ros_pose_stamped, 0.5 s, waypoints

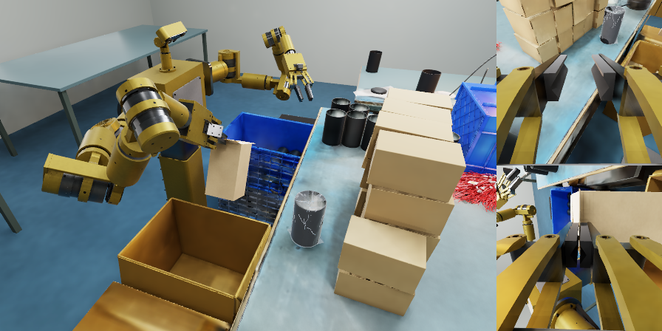R 373 -405 323, 1 78 -63, 1 -63 -78, 2. L 514 112 272, 48 -72 -50, -84 -55 0, 29. Camera 695 -1071 736, -28 78 -56, 94 34 0
right_pose: {position: {x: 0.3733, y: -0.4052, z: 0.3229}, orientation: {x: -0.902, y: -0.001, z: -0.006, w: 0.432}}
right_gripper: {position: 0.0021}
left_pose: {position: {x: 0.5145, y: 0.1123, z: 0.2715}, orientation: {x: 0.762, y: -0.412, z: 0.441, w: 0.237}}
left_gripper: {position: 0.0288}

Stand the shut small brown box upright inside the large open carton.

right_pose: {position: {x: 0.3572, y: -0.3877, z: 0.2319}, orientation: {x: -0.919, y: -0.170, z: 0.035, w: 0.353}}
right_gripper: {position: 0.0006}
left_pose: {position: {x: 0.5145, y: 0.1123, z: 0.2716}, orientation: {x: 0.762, y: -0.411, z: 0.441, w: 0.238}}
left_gripper: {position: 0.0294}
